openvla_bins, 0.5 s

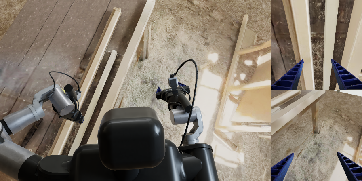R 173 -27 1250, -16 -52 84, 97 -22 6, 103. L -314 151 1209, 0 38 92, 95 29 -12, 69. Camera 1260, -1 -39 -92

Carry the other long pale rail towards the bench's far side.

128 128 128 128 128 128 255 97 167 117 143 134 125 179
